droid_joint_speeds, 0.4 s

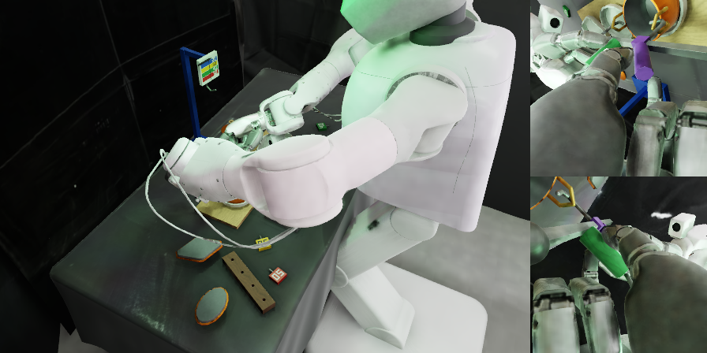R joints 68 -19 -2 86 -67 -23 -19, 438 171 150, -8 83 -55, -99 -2 10, 16, tips -41 -84 196, -40 -108 195, -24 -79 95, -4 -82 90, 15 -87 80. L joints 110 -66 -38 91 -56 16 3, 456 241 161, -24 -54 -81, 95 6 -32, 32, tips -46 77 196, -45 117 196, -25 78 98, -4 80 93, 15 85 83. Camera -16 879 870, 32 -66 -68, -90 -43 -2

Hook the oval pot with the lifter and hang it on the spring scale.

[0.01, 0.00, -0.01, 0.00, 0.01, -0.01, 0.00, 1.00, 0.000, 0.000, 0.000, 0.000, 0.000, 0.000, 0.000, 0.000, 0.000, 0.000, 0.000, 0.000, 0.000, 0.000, 0.000, -0.02, 0.00, -0.01, 0.02, 0.00, -0.03, -0.01, 0.63, 0.000, 0.000, 0.000, 0.000, 0.000, 0.000, 0.000, 0.000, 0.000, 0.000, 0.000, 0.000, 0.000, 0.000, 0.000]
